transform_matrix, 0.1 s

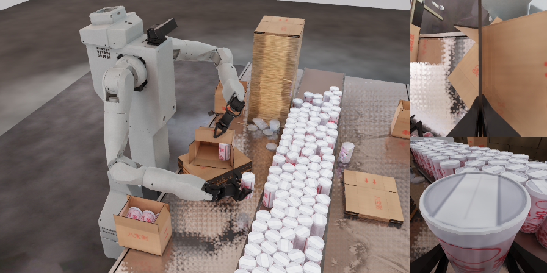R 621 -182 130, 62 74 -28, 77 -64 -1, 62. L 378 56 229, -43 -45 -78, -15 89 -43, 3. Camera 889 -1514 1353, -28 78 -56, 94 34 0
right matrix: 0.188 0.765 0.616 0.621 0.204 -0.644 0.738 -0.182 0.961 -0.013 -0.277 0.130; gripper: 0.062
left matrix: -0.891 -0.146 -0.430 0.378 0.070 0.891 -0.448 0.056 0.449 -0.429 -0.784 0.229; gripper: 0.003

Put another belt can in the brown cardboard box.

right matrix: 0.119 0.889 0.441 0.562 0.222 -0.457 0.861 -0.138 0.968 -0.005 -0.252 0.145; gripper: 0.048
left matrix: -0.891 -0.146 -0.431 0.378 0.070 0.892 -0.447 0.056 0.449 -0.429 -0.784 0.229; gripper: 0.000
